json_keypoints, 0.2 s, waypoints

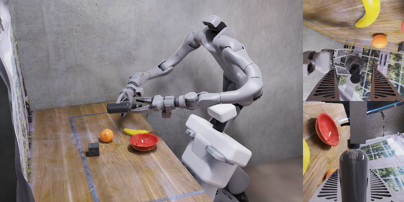R 658 95 172, 54 81 -24, 28 9 96, 81. L 577 133 195, 80 -57 -17, 52 81 -27, 104. Camera 1079 1739 838, -33 -88 -34, -94 35 0
{"right": {"points": [593.0, -2.0, 200.0, 643.9, 90.2, 123.5, 671.8, 99.6, 220.0]}, "left": {"points": [481.2, 201.6, 215.3, 609.5, 182.6, 178.0, 544.9, 82.6, 211.4]}}

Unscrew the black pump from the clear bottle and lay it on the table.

{"right": {"points": [593.2, -2.3, 200.0, 649.6, 91.7, 142.4, 666.9, 97.3, 200.7]}, "left": {"points": [481.3, 202.2, 214.9, 609.0, 182.5, 177.0, 545.7, 84.0, 211.3]}}
